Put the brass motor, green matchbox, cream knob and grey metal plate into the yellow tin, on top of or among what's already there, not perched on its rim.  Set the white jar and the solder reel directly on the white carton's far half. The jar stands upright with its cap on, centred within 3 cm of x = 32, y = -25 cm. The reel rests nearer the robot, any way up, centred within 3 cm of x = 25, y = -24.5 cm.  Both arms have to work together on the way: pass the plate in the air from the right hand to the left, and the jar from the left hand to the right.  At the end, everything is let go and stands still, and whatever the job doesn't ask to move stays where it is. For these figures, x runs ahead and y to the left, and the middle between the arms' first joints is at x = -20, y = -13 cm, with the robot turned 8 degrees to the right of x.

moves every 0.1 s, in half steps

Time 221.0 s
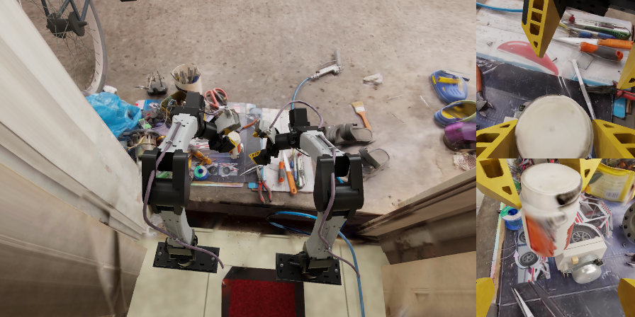C561 R517701374413548514518503598088 L503695376575564516524496403049

R486486503502496506500 L504482508506502496490
R484486503502494506500 L502488504
R484486503502494506500 L502494502
R486486503504494506500
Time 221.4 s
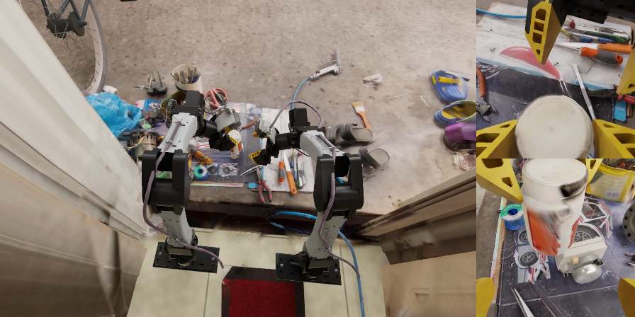C561 R517701374413548514518503598088 L503694377577562516524497403049

R486486503504494506500
R484486503502494506500
R486486503502496506500
R486486503502496506500
R484486503504494506500
R484486503502494506500
R460490508502494506500
R441494513504494506500
R438496511500496506500
R446502508494500504500
